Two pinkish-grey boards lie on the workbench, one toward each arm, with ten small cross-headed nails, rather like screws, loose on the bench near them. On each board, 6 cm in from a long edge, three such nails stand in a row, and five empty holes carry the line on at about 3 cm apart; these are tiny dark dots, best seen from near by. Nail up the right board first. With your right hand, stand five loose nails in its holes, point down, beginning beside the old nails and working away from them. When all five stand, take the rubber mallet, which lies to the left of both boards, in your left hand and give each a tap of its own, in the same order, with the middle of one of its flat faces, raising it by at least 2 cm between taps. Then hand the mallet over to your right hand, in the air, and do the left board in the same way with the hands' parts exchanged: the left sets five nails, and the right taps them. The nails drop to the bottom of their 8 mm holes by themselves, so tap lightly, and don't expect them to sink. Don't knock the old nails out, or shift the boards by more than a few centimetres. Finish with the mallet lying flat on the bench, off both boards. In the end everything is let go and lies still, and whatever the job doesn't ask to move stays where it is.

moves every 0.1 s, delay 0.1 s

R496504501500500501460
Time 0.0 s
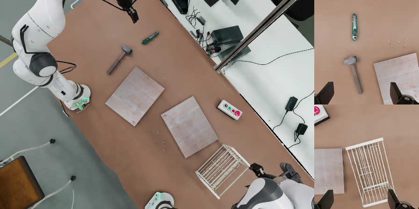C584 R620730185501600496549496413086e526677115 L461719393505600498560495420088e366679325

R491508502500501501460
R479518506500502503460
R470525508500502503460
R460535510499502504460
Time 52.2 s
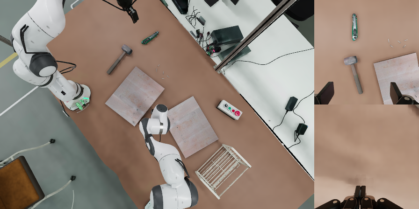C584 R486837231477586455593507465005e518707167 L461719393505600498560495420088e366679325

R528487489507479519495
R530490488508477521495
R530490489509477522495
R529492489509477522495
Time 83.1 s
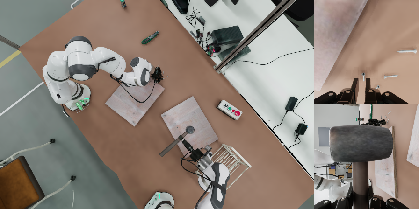C584 R532782229436526572519596482026e522677118 L508840341550586494513500599015e405703330

L502507500
L501505499
L501503500
L500503500
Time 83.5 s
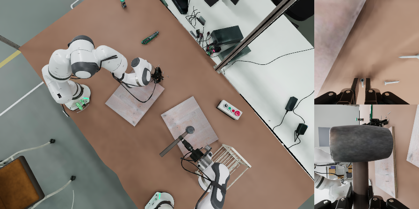C584 R532782229436526572519596482026e522677118 L508842341550586494513500599015e406705332

L501504500
L501504500
L500504500
L499504500
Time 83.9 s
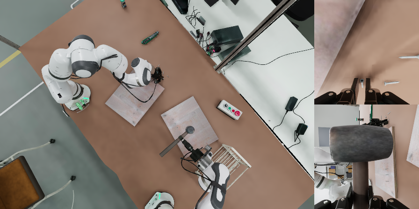C584 R532782229436526572519596482026e522677118 L509842341551586494513499599015e406706333

L499504500
L499504500
L499504500
L499504500
L499504500
L499504500
L499502500
L500500500
L500501500500501501485
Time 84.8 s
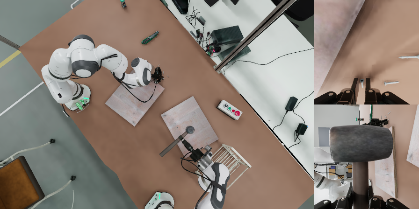C584 R532782229436526572519596482026e522677118 L509842341550586494513499599014e406706333

L499501499500501501485
L498501499500500500488
L498501500500500500495
L499501500500500500495
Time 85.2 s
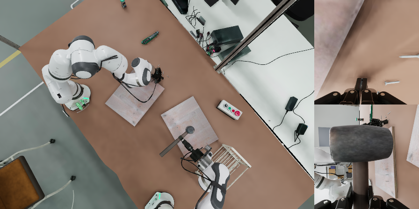C584 R532782229436526572519596482026e522677118 L508842341550586493514499599005e406706332

L500501500500500500495
hold
hold
hold
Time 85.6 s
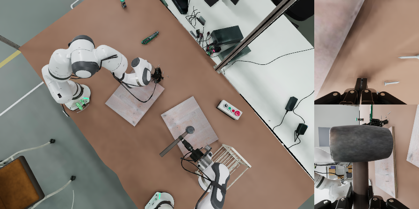C584 R532782229436526572519596482026e522677118 L508842341550586494514499599005e406705332

hold
L500495499
L500489499500501500495
L497483495503509500495
L494479492505515500495
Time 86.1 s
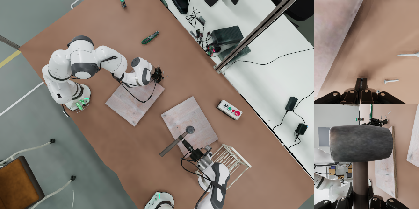C584 R532782229436526572519596482026e522677118 L508839340550586492520497598005e404703330

L489484489507523499495
L488487487509530497495
L487490486510533496495
L487491486510534495495
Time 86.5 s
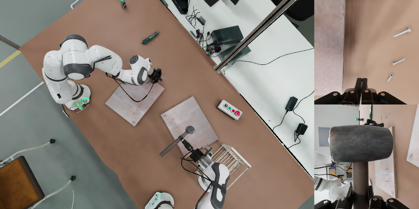C584 R532782229436526572519596482026e522677118 L503834334547586482563482576005e398697330

L487492484510534494495
L487492485510534493495
L487493485509534492495
L487493485509534491495e486494513
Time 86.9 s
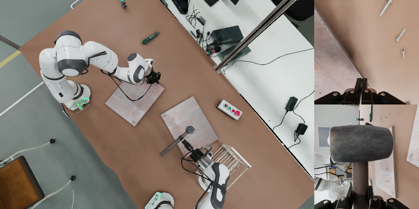C584 R532782229436526572519596482026e522677118 L498832327544585472587467537005e394694333

L487494486509534489495e486496515
L487494486508533488495
L487495484508532488495
L488494484508532487495
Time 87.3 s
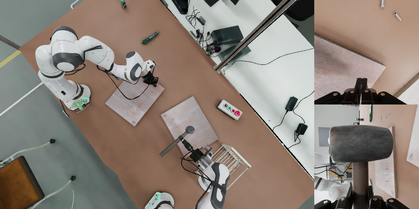C584 R532782229436526572519596482026e522677118 L492831320541582460583449480005e389693338

L486495485508532485495
L487495486507532484495
L487496486507531484495
L488496484507531483495
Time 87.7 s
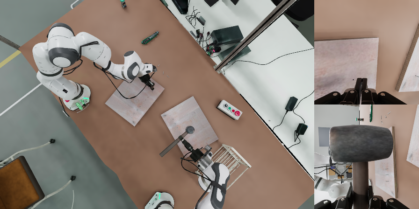C584 R532782229436526572519596482026e522677118 L487829314538578451555438444005e386693342

L488496485507531481495
L487497486506530481495
L487497486506529480495
L487497485506529479495
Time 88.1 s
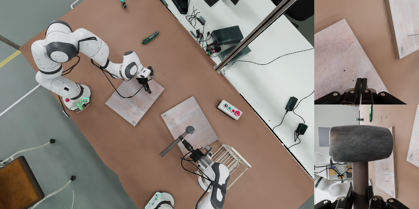C584 R532782229436526572519596482026e522677118 L482828306535572440497437422005e382694349

L487497485505528478495
L487498486504528478495
L488498486504527476495e492508518
L487498485505526475495e492509517
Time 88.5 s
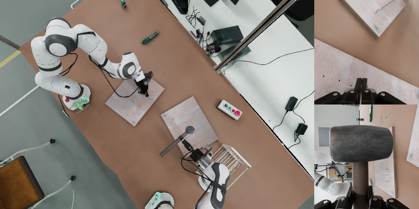C584 R532782229436526572519596482026e522677118 L477828301531566432451450429005e379697355

L487499485505525475495
L487499486504525474495
L489502488503522475495
L489502488502520477495
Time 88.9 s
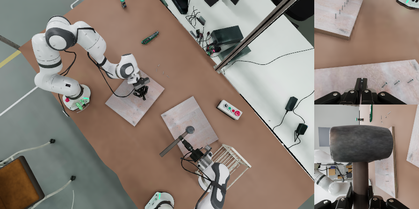C584 R532782229436526572519596482026e522677118 L471828293528558423412484456005e377704364

L492505491502514483495
L495506494502510488495
L498509498501505493495
L498511500501502497495
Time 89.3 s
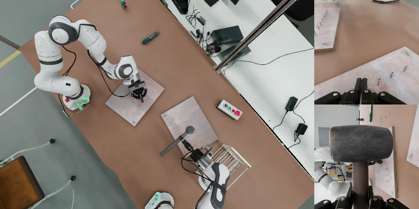C584 R532782229436526572519596482026e522677118 L469830290527555421406498467005e376709370

L500507501
L501502500
L502499501
L501499502
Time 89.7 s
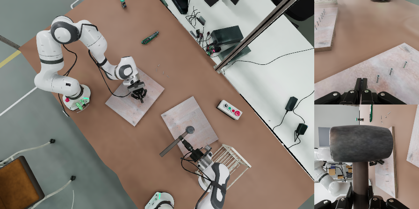C584 R532782229436526572519596482026e522677118 L469832291527555421405500468005e376711371

hold
hold
hold
hold
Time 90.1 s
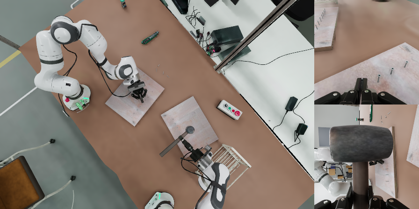C584 R532782229436526572519596482026e522677118 L469832291527555421405500468005e377712371

hold
L500501500
L500502500
L501505500
L501507500
L502508500
L501507500
L502505499
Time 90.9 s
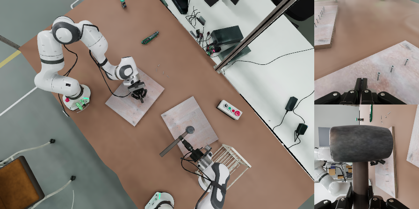C584 R532782229436526572519596482026e522677118 L469834291527555421405500468005e377713371

L502505498
L502504499
L501503500
L501503501
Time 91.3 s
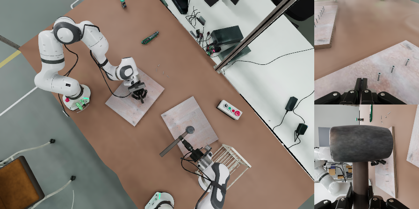C584 R532782229436526572519596482026e522677118 L469835290527555421405500468005e378713372

L501503501
L501503501
L501503501
L501503501
L501503501
L501500501
L501496501
L500494503
L499493504
L498498503
L499503501
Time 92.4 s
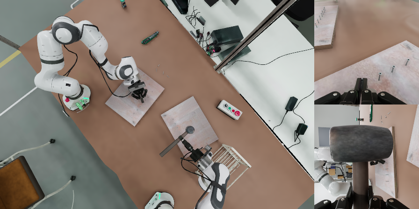C584 R532782229436526572519596482026e522677118 L469834291527555421405500467005e377712371

L500505499
L501506499
L502504499
L502505497
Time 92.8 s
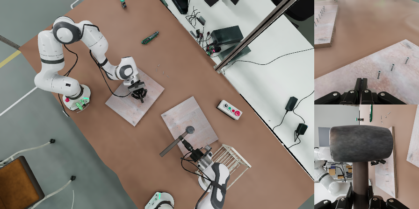C584 R532782229436526572519596482026e522677118 L469835291527555421405500467005e378714372

L501505498
L501505499
L500503500
hold
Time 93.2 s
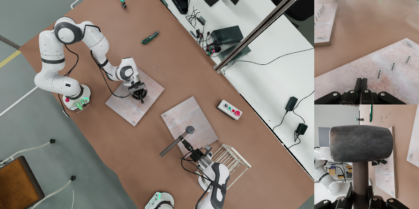C584 R532782229436526572519596482026e522677118 L469836290527555421405500467005e379714372

hold
hold
L501499500499500500514
L501499500499500500510
L500499500499500500510
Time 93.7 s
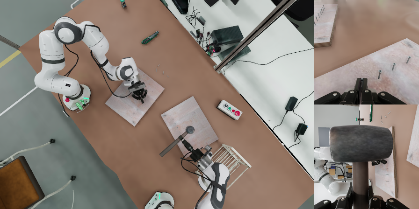C584 R532782229436526572519596482026e522677118 L470836291527555421405500467014e378714372

hold
L499493500
L500487500
L502481503500497504500
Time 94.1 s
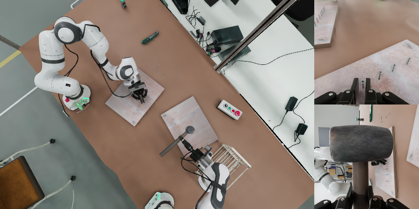C584 R532782229436526572519596482026e522677118 L470834290527554421405500468015e378713371

L503480505499495508500
L508484509498489515500
L512490513497483521500
L517495517497480524500
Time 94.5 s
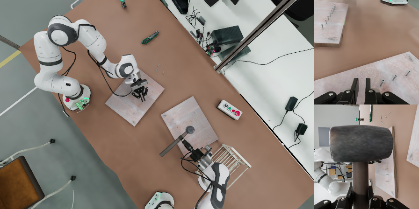C584 R532782229436526572519596482026e522677118 L473827295529558424415479452015e377705365

L518497517496478527500
L519499519495477527500
L518500518495477526500
L518501518495476525500
